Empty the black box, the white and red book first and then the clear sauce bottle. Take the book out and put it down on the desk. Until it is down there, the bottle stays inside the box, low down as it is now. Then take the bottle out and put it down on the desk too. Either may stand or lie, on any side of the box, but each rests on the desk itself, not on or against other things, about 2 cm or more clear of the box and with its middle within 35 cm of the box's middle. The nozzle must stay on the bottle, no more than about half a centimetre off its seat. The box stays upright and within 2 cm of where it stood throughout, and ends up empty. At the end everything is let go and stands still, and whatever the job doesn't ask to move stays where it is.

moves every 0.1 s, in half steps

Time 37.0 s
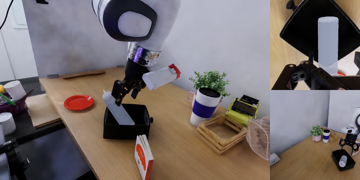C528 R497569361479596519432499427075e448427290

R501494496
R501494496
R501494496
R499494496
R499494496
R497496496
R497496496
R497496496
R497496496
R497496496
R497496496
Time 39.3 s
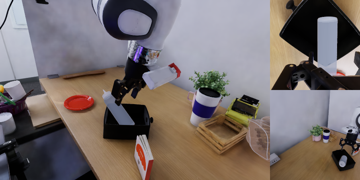C528 R496569360478596519432499427075e447426289

R491556509
R489584518
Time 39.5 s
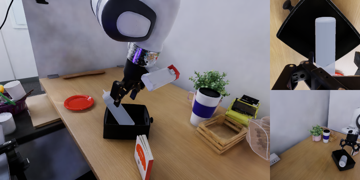C528 R495571359478596518432498427075e448427290

R488598526
R487604530
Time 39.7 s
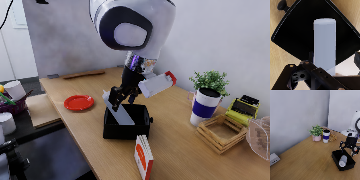C528 R494576360478596518432498427075e450429292

R491592532501502496500
R499576533
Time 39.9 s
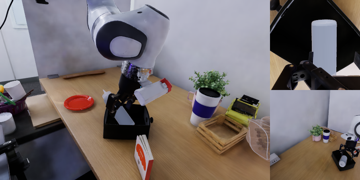C528 R492582360478596517432498427075e453432294

R505558532
R509544531
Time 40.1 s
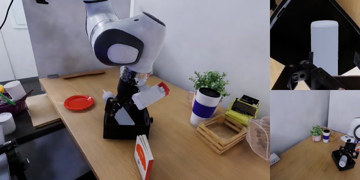C528 R491585360478596517432498427075e454434295

R511536529
R510532527
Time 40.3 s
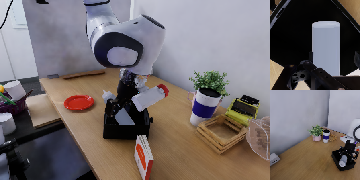C528 R491587361478596517432498427075e455435296

R510526527504502497460
R510522525504502497460
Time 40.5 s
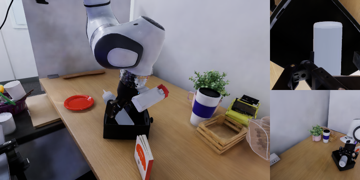C528 R491587361478596518432498427068e455435296

R510512523504502497460
R511504520504502497460
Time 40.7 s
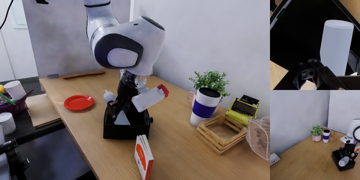C528 R492587361479596518432498427051e455435296

R511504520504502497460
R509506519502502498460
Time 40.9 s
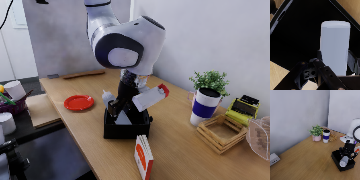C528 R492587361479596518432499427048e455435296

R509506517502502498460
R509506517502502498460
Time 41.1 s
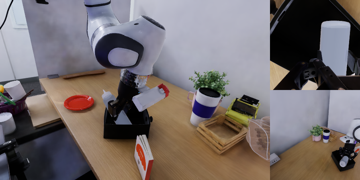C528 R492587362479596518432499427048e455435296

R507506517
R507506517
R507508517
